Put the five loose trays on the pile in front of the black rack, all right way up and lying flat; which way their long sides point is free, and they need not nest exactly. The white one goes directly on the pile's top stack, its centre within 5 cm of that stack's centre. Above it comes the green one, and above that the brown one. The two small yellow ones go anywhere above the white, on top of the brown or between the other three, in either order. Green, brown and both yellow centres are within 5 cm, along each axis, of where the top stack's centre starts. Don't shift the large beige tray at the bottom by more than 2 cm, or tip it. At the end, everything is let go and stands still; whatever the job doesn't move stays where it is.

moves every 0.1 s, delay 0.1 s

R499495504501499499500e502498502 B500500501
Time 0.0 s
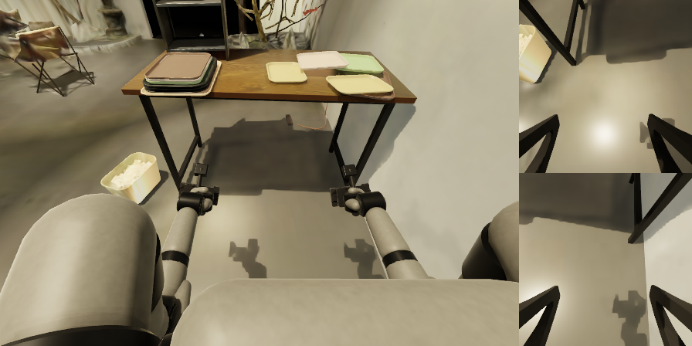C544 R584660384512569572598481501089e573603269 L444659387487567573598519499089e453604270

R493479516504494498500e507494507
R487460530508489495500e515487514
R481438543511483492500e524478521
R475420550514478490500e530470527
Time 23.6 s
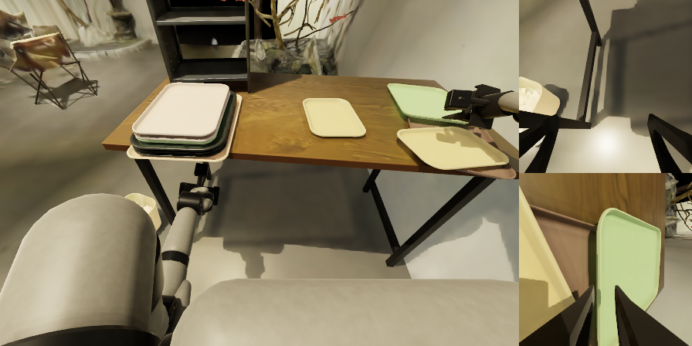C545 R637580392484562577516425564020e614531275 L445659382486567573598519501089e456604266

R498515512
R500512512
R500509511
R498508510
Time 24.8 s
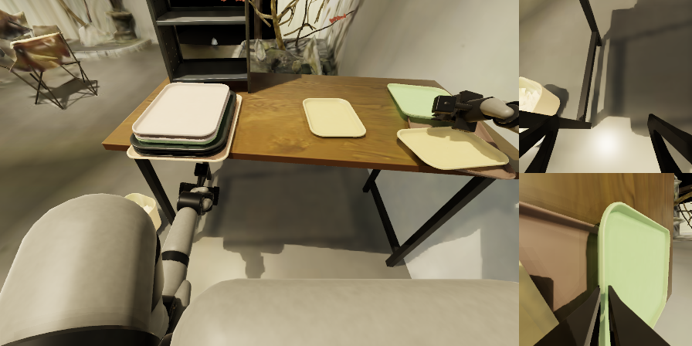C545 R638586399483563576516426565007e609539285 L445659382486567573598519501089e456604266

hold
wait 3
R500492500
R500484500
R492474499
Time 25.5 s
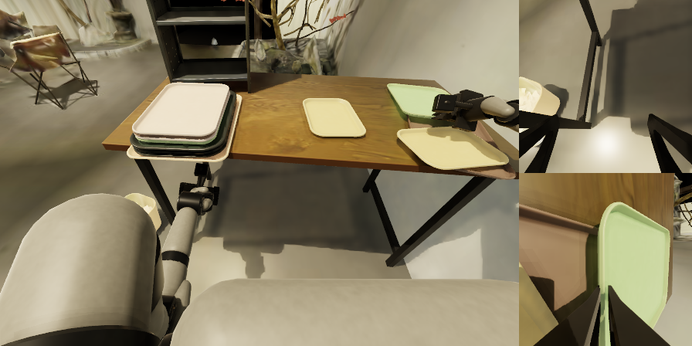C545 R637586399482563575516426566007e610538284 L445659382486567573598519501089e456604266

R485462498
R467463494503498500494
R456468491504498499494
R445477488504498499500
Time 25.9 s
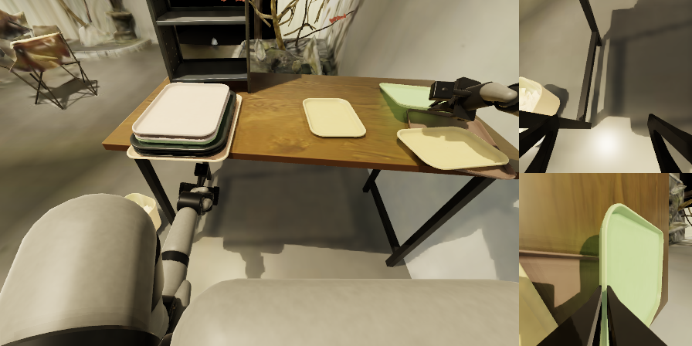C545 R626578396480566573515429568004e613529277 L445659382486567573598519501089e456604266

R441477489504499500500
R439475489505498500500
R439474490505498500497
R438476489505499500497
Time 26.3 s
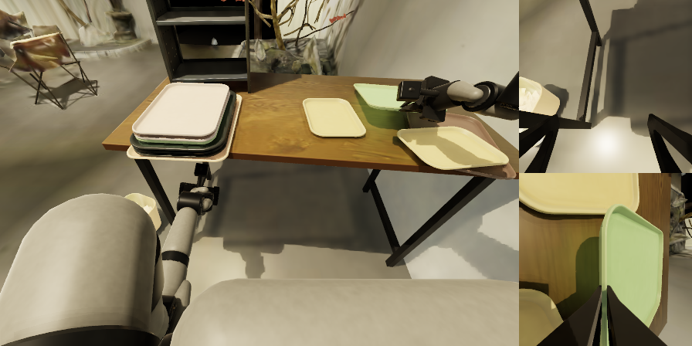C545 R599575390477566572512429569004e614520269 L445659382486567573598519501089e456604266

R437478489505498500497
R435479489505498500497
R435480490504498500497
R432481490504497500497
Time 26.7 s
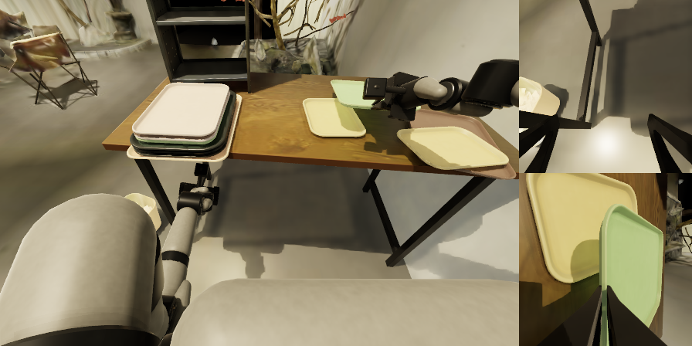C545 R575570384477565572511428569004e613516267 L445659382486567573598519501089e456604266

R426482490505496501497
R427483490504496501497
R429484489504497500497
R428485489504497500497
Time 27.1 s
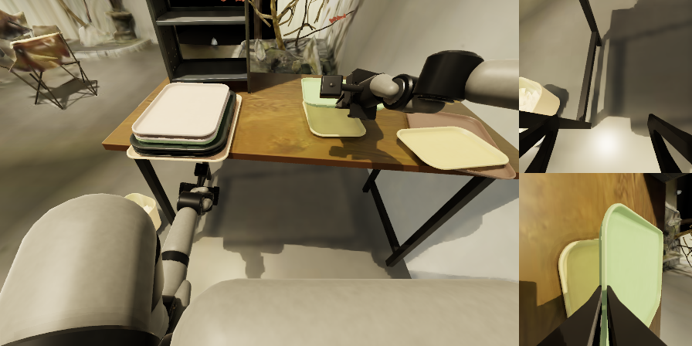C545 R548567379474565572508427568004e609516274 L445659382486567573598519501089e456604266

R425486489504496501497
R425487489504496501497
R426488488504496500497
R424488488504496501497
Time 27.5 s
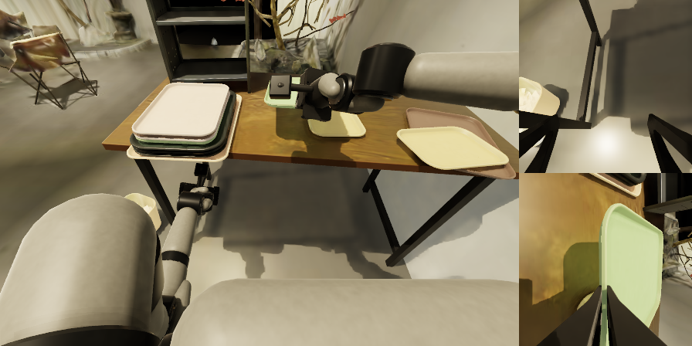C545 R521565374472564571506427568004e599519288 L445659382486567573598519501089e456604266

R424488489504496501497
R426488492504497501497
R426489492504497501497
R424489490505496502497
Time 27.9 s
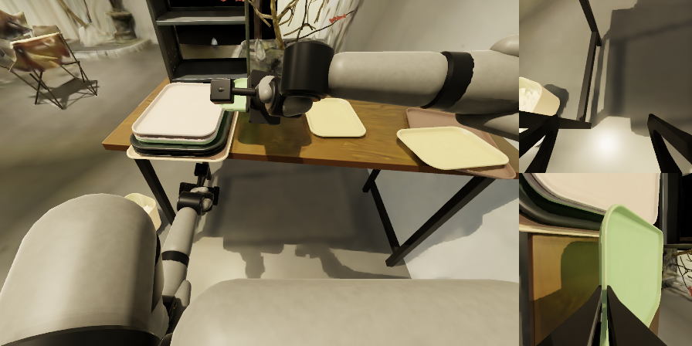C545 R492564369469564570503427568004e580523302 L445659382486567573598519501089e456604266

R424491488504496502497
R430492490504497502497
R435492491504498502497
R444492492504498501497
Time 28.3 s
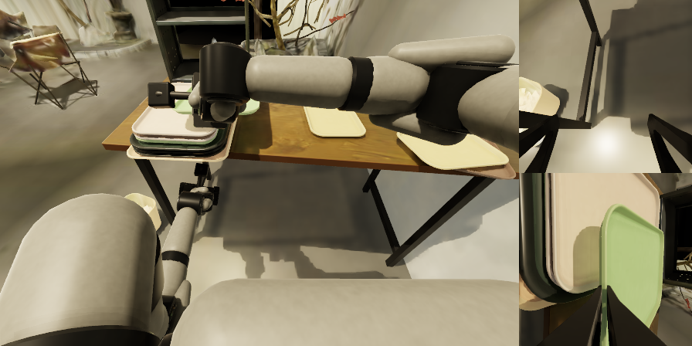C545 R465564364466563570500426567004e558527308 L445659382486567573598519501089e456604266

R452492493504498501497
R461496495504499501497
R466501495503499501497
R475510496503499501497e478503496
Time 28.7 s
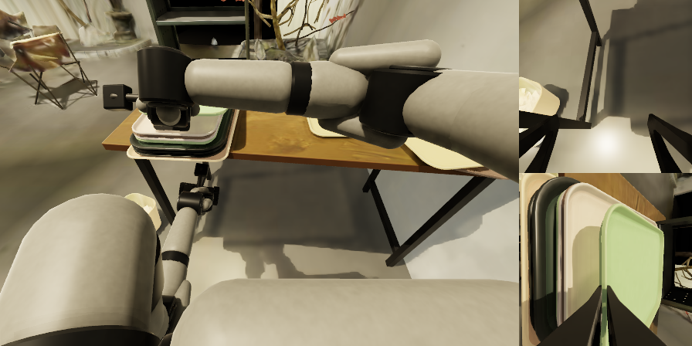C545 R447564362464562570500425566004e542528308 L445659382486567573598519501089e456604266

R485518498503499500497e486507497
R493517500
R496511501
R498505501
